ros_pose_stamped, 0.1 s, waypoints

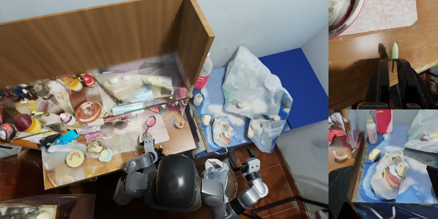R 167 -281 184, 90 35 -26, 36 -93 -2, 82. L 162 66 22, 42 -39 -82, 14 -86 48, 8. Camera 45 49 1081, 30 1 -95, 9 -100 1
right_pose: {position: {x: 0.1668, y: -0.2807, z: 0.1835}, orientation: {x: -0.781, y: -0.140, z: -0.597, w: 0.119}}
right_gripper: {position: 0.0822}
left_pose: {position: {x: 0.1617, y: 0.0656, z: 0.0217}, orientation: {x: 0.946, y: 0.123, z: 0.194, w: 0.230}}
left_gripper: {position: 0.0084}

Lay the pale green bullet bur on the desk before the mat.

right_pose: {position: {x: 0.1668, y: -0.2806, z: 0.1836}, orientation: {x: -0.780, y: -0.141, z: -0.597, w: 0.119}}
left_pose: {position: {x: 0.1556, y: 0.0605, z: 0.0153}, orientation: {x: 0.946, y: 0.117, z: 0.188, w: 0.236}}
left_gripper: {position: 0.0000}
